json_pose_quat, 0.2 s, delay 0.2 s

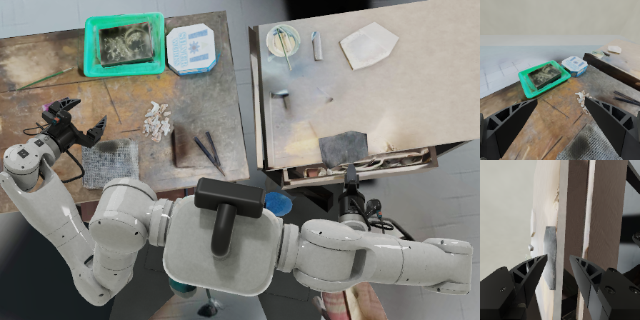R 254 -296 5, 89 8 -45, -43 -20 -88, 40. L 254 414 182, 75 -31 -58, -36 -93 2, 90. Camera -33 -38 1691, 15 3 -99, 19 -98 0
{"right": {"position": [0.254, -0.296, 0.005], "rotation": [0.357, -0.674, 0.522, -0.382], "gripper": 0.040}, "left": {"position": [0.254, 0.414, 0.182], "rotation": [0.094, 0.875, -0.159, 0.447], "gripper": 0.090}}

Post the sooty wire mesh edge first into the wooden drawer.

{"right": {"position": [0.282, -0.292, 0.003], "rotation": [0.359, -0.674, 0.521, -0.382], "gripper": 0.041}}
